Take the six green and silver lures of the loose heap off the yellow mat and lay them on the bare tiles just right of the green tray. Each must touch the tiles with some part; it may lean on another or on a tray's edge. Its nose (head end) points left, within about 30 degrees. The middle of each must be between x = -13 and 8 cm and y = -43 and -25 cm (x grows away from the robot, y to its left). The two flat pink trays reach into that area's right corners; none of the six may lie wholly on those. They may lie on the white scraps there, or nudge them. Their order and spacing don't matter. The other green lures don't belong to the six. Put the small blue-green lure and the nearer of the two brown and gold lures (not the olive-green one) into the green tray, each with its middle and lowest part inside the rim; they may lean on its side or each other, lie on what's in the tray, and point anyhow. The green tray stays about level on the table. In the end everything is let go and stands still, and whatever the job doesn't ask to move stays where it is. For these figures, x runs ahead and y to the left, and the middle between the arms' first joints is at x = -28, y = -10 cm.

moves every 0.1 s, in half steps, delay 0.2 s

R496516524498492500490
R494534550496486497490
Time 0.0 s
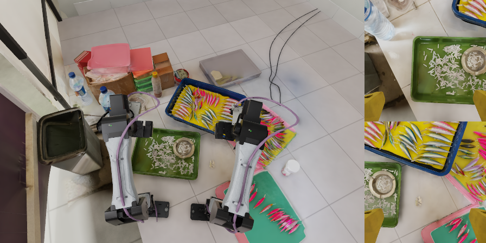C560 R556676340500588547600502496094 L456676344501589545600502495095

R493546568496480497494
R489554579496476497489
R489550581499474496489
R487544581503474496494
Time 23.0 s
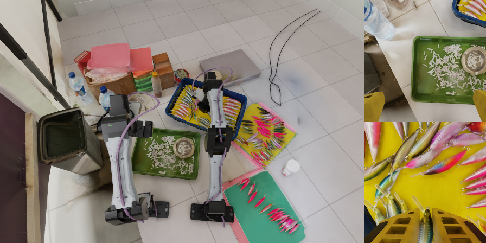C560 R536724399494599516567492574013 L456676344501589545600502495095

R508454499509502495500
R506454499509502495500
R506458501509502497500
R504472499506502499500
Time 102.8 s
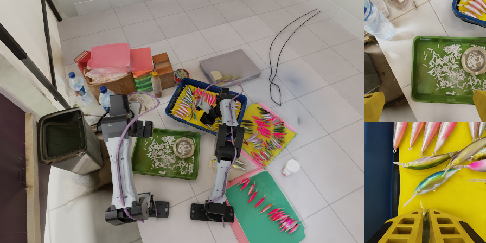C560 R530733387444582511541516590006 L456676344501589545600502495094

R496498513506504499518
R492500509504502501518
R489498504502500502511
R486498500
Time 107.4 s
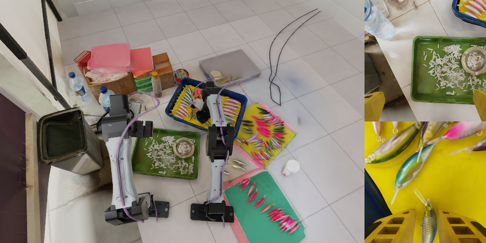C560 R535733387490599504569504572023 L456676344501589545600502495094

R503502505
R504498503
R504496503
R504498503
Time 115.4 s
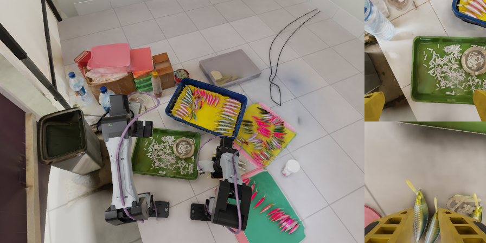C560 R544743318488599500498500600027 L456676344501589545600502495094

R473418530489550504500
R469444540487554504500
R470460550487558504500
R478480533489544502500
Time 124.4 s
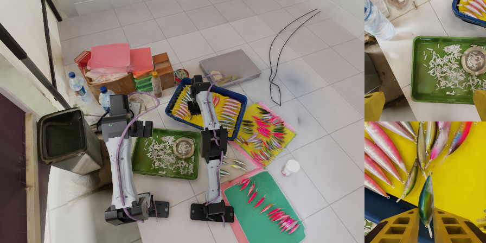C560 R525722389497599512599501515014 L456676344501589545600502495094

R470440410510502502500
R478452446512504502500
R480466450514504502500
R478476446512504502500
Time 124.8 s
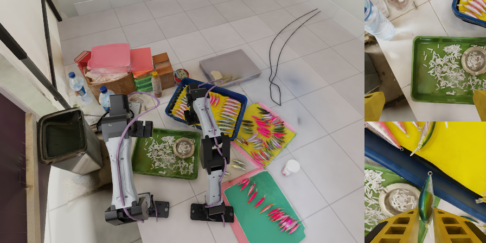C560 R520718370498600504599501516014 L456676344501589545600502495094

R474482425510504502500
R476470447512502504500
R476468449515504505500
R476474445513504504500
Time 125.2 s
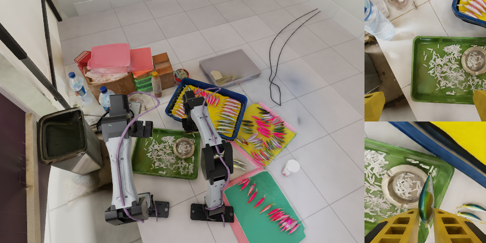C560 R518718360499600503599500516014 L456676344501589545600502495094

R472484422510504502500
R477478444510504504500
R478482446512504504500
R479490444512506504500
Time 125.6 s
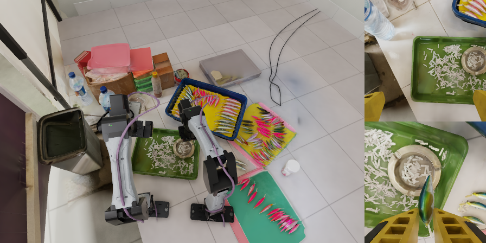C560 R514718348499600504599500517014 L456676344501589545600502495094

R476498423510504502500
R479490444510504504500
R481500454512506504500
R483518455512506504500
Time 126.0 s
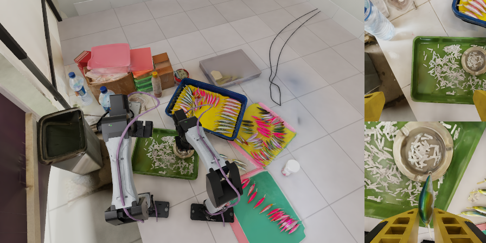C560 R511719338499600505599500517014 L456676344501589545600502495094

R482534438508504503500
R484518459510504504500
R488526486511506506500
R491544503513508506500
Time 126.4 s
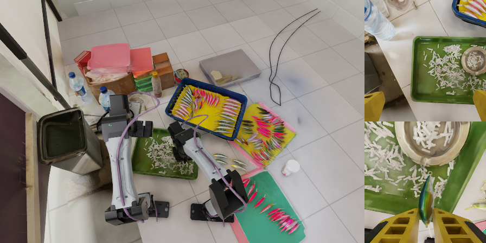C560 R508725327500600504598499518014 L456676344501589545600502495094

R494564499511506506500
R492544501511502506500
R488536512513502506500
R487530518513502506500
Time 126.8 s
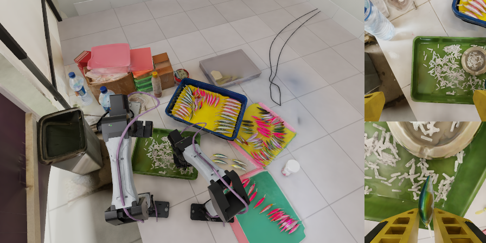C560 R509735323501600504599499515014 L456676344501589545600502495094

R490536515512502504500
R492530511508502503500
R492524511508500503500
R492518513508500503500
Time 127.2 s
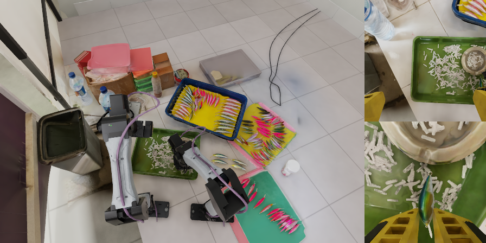C560 R509741323499600507599500515014 L456676344501589545600502495094

R492518509506500503500
R495518507
R495512505
R495512505
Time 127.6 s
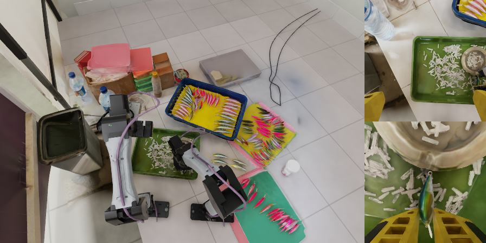C560 R508745324499600508599500515014 L456676344501589545600502495094

R495512505
R495514503
R497508504504500501514
R497502504504500501508
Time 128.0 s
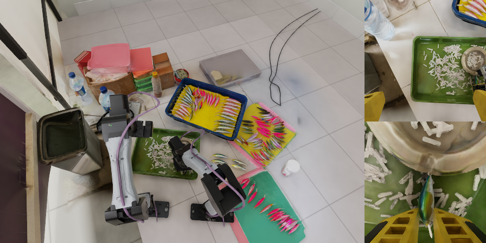C560 R508748324498600508599500515014 L456676344501589545600502495094

R495498503
R498498502
hold
hold
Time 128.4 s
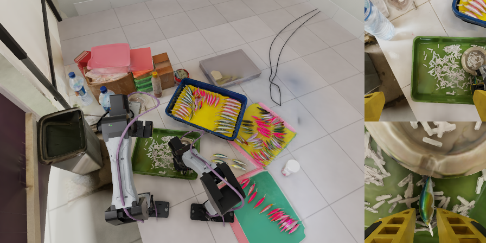C560 R508749324498600509599501515023 L456676344501589545600502495094

hold
R498496502
R500496502
R500496502
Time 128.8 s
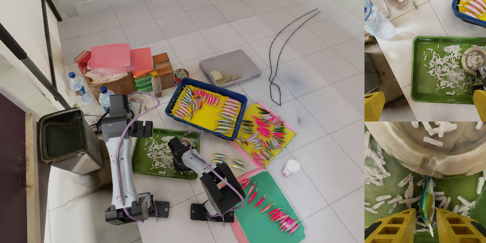C560 R508749324498600509599500515023 L456676344501589545600502495094

R500496502
hold
hold
hold
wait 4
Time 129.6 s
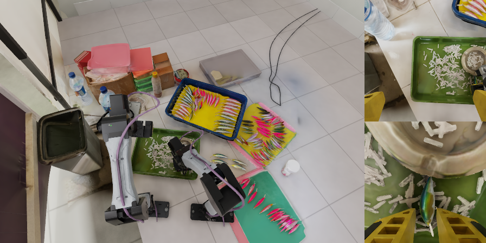C560 R508748325498600510599500515023 L456676344501589545600502495094

hold
R500464502
R500430502500502500500
R498392522502506500500
R502372537502512500500
R515388559500516498500
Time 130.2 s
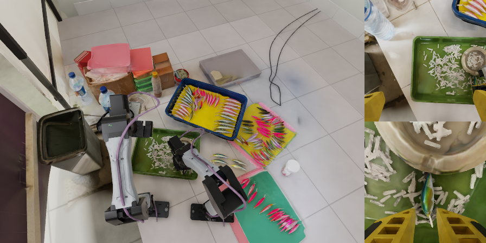C560 R507742326497599511599501515023 L456676344501589545600502495094

R529410574499520496500
R532448574495518493500
R529478574493514491500
R523492569493510491500
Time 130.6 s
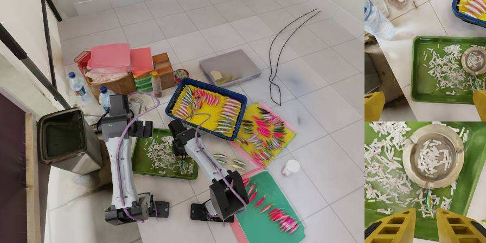C560 R507722339495598519600504506023 L456676344501589545600502495094

R517498547495506493500
R515496555499504496500
R516498565501506496500
R518498586503508496500
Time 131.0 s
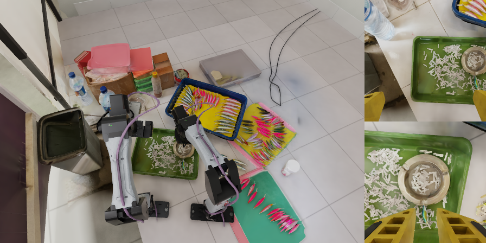C560 R510719349498598519600502498023 L456676344501589545600502495094

R514504565501504496500
R514508563501504496500
R515510569503506496500
R516510590505508497500
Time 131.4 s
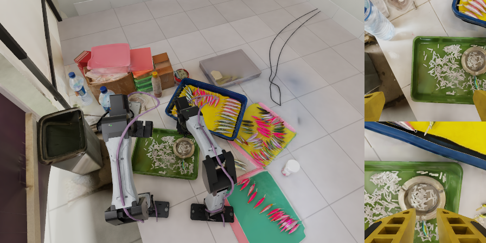C560 R512717360500598522600502492023 L456676344501589545600502495094

R517512570503506496500
R515514569503506496500
R514512573503506496500
R515512592505508497500
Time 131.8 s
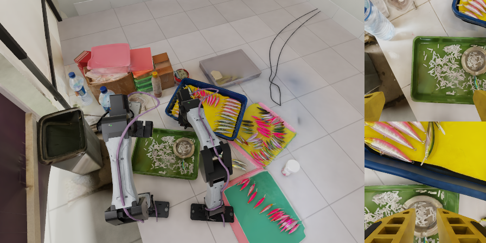C560 R514717372502597525599502487023 L456676344501589545600502495094

R517516568503506496500
R520520564501508496500
R518520562499508496500
R514518573503508496500
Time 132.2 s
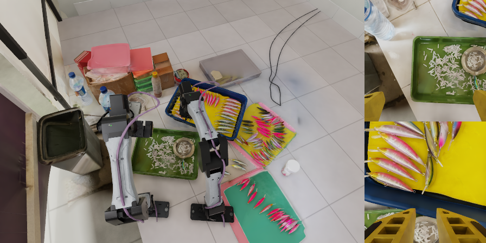C560 R516716383503596529599502483023 L456676344501589545600502495094

R518524562501508496500
R515526535497506495500
R512532526495504495500
R511536522494504497500
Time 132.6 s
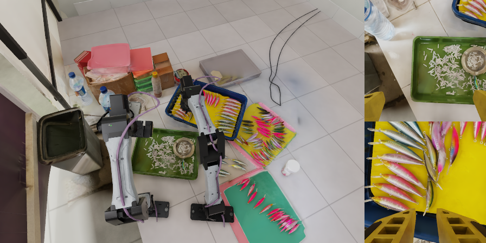C560 R517716394505594533598502480023 L456676344501589545600502495094

R511540522494504497500
R511542520496504497500
R511540520
R509536522
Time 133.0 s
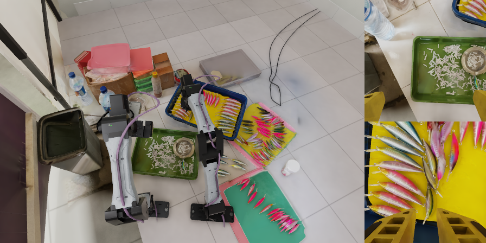C560 R518718396506595532598501479023 L456676344501589545600502495094

R508540526
R508542528
R506534527
R506524523
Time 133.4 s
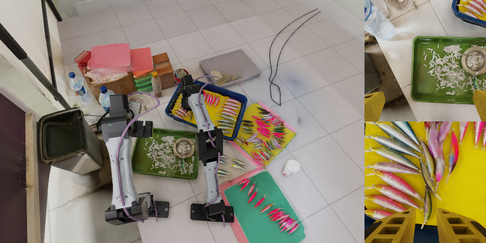C560 R519721397507595531598500478023 L456676344501589545600502495094

R505518521
R505518519
R505518517
R505518517
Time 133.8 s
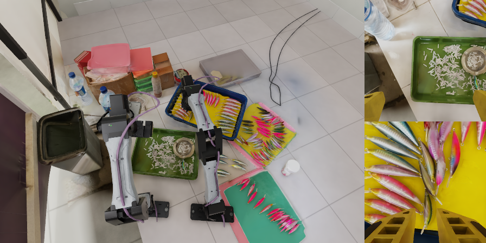C560 R519722398507595530598500478023 L456676344501589545600502495094

R504518515
R503512509
R499506504
hold
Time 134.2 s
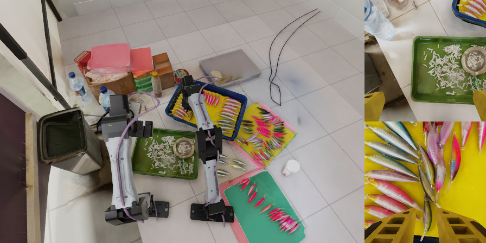C560 R519724400507595531597500477023 L456676344501589545600502495094

hold
hold
hold
R501500504499490492500
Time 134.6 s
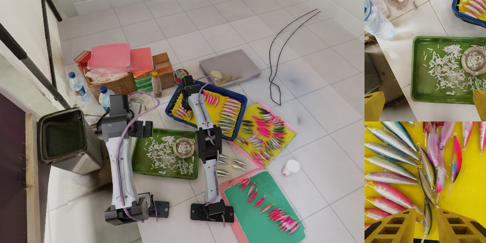C560 R519725400507595531597500477023 L456676344501589545600502495094

R502502511501482484500
R504506513500474478495
R508514511498468473495
R504520511498468473494
R500520512500470476500
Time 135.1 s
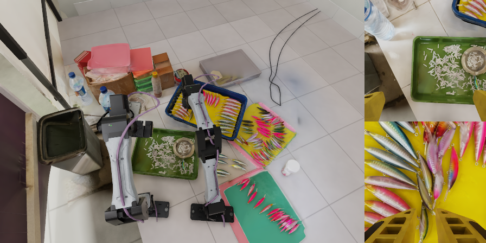C560 R521724402511594533599494484019 L456676344501589545600502495094

R494520509501474480500
R493528505498482488500
R492532501495488491500
R492528501497494495500
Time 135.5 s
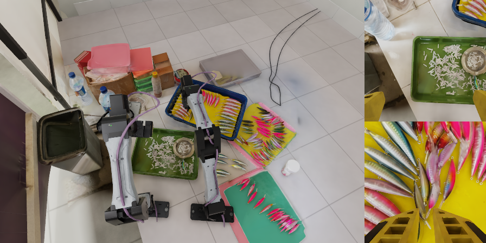C560 R522725405516592536599484496015 L456676344501589545600502495094

R492528499496496497500
R490524496496496497500
R491522492494496497500
R491522492494496497500
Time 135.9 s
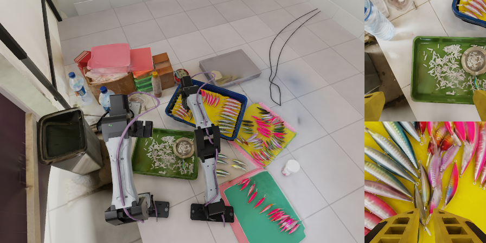C560 R522727406517591537598482498015 L456676344501589545600502495094

R491522490494496499500
R491522490494496499500
R491518492
R495510495
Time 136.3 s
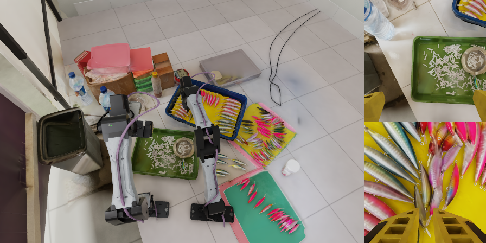C560 R522728406517591537598482499015 L456676344501589545600502495094

R496504497
hold
hold
hold
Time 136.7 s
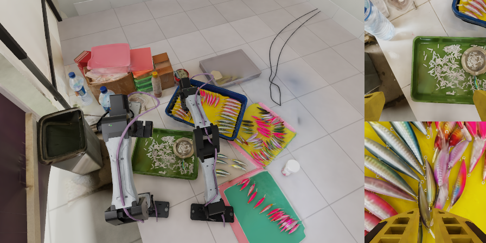C560 R521730405517592535598481500015 L456676344501589545600502495094

R496500497500498500505
R495502495500496500505
R494504497
R494500499
R493494505
R495494505506500503500
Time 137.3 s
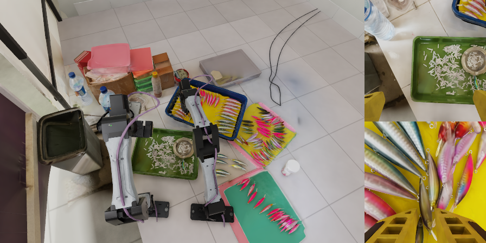C560 R521733404518593533598480502019 L456676344501589545600502495094

R495492505506500503500
R495492503
R496496499
R496498497
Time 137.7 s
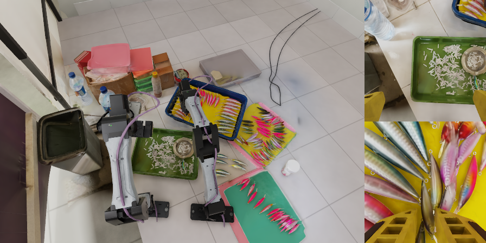C560 R521734405518592535598481502019 L456676344501589545600502495094

R497498495
R497500495
R497500493
R497500493
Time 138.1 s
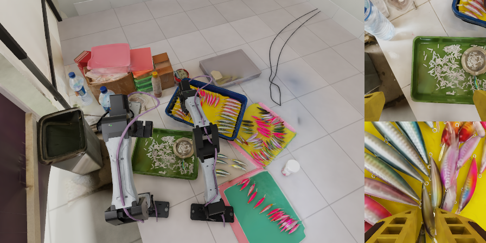C560 R520734405517592536598481502019 L456676344501589545600502495094

R497500493
R497500493
R497500493
R497500493
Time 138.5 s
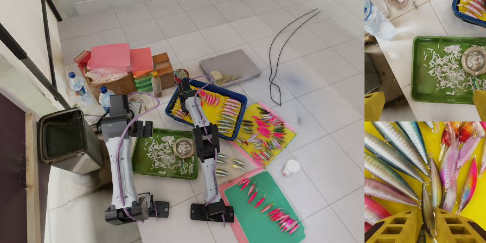C560 R520734405517592536598481502019 L456676344501589545600502495094

R497500493
R497500493
R497500493
R499500494
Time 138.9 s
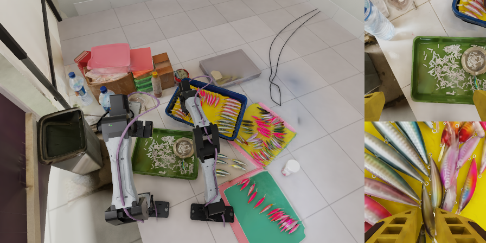C560 R520734405517591537598481502019 L456676344501589545600502495094

R499500494
R499500494
R499500494
R501500494
R503502494
R503502494498500500495
R503502496500500500495
R504502499500500500492
R504500501500500500494
R506500501498500500495
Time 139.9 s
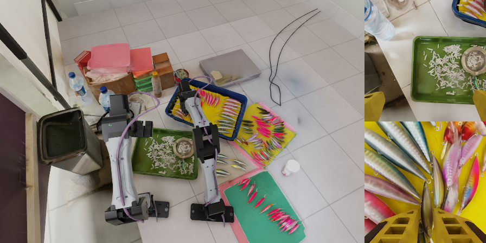C560 R520734405517592537598481502014 L456676344501589545600502495094

R506500501498500500495
R506500501500502500495
R506500501500502500506
R506500501
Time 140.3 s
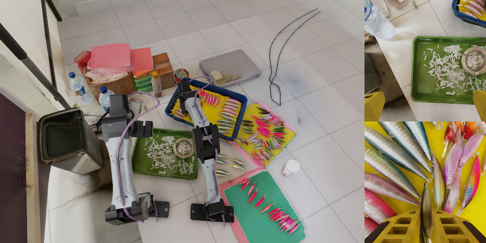C560 R520734404516592537598482502012 L456676344501589545600502495094

R506500501
R504500501
hold
R502480500
R500462502
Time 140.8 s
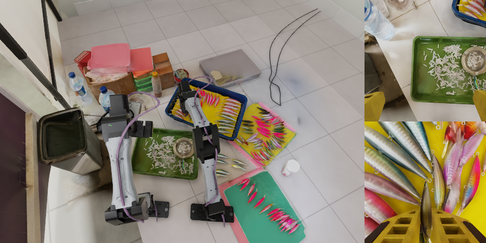C560 R520734404516592537598481502012 L456676344501589545600502495094

R498426502
R496394510508500501500
R490410484508500503500
R483444453503498505500
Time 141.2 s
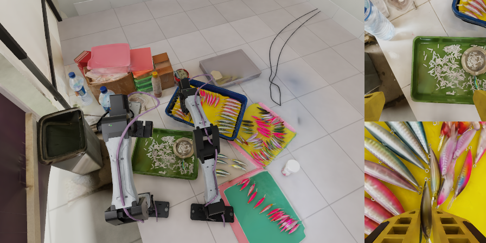C560 R520727402516593533598482503012 L456676344501589545600502495094

R480470426499498508500
R468452426508498511500
R459430439520498515500
R458424449527498519500
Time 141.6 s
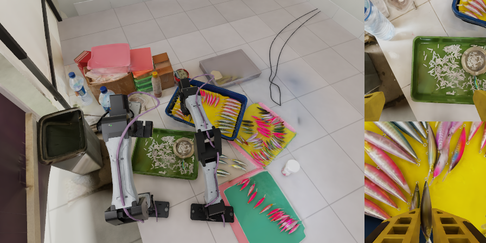C560 R519724391515595525598483506012 L456676344501589545600502495094

R467436480528500517500
R469452481526502514500
R466466474524502512500
R461472451520502511500
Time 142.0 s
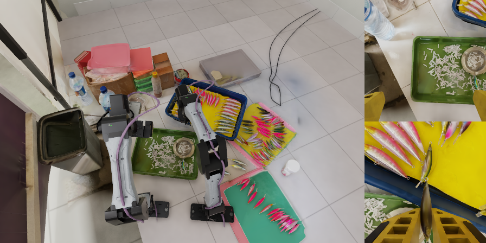C560 R515717378510596527599488508012 L456676344501589545600502495094

R466464474522502512500
R465458478524502514500
R466466472524504514500
R464476449520502513500
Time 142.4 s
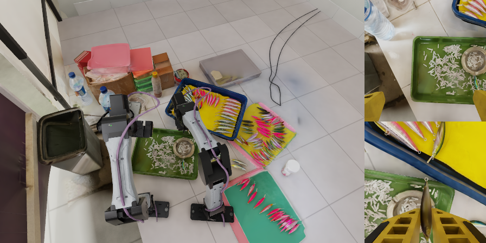C560 R512718368508596526599489510012 L456676344501589545600502495094

R466472470520502511500
R466470474522504512500
R466474470522506514500
R464482448520504513500
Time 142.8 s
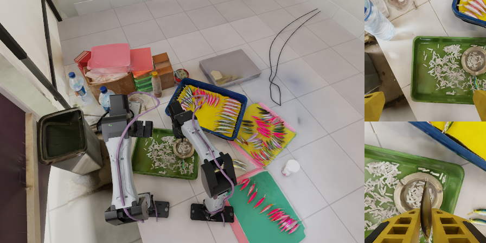C560 R508717357505596526599492511012 L456676344501589545600502495094

R470476471520504511500
R470478475522506512500
R468488471520506513500
R468498450518504511500
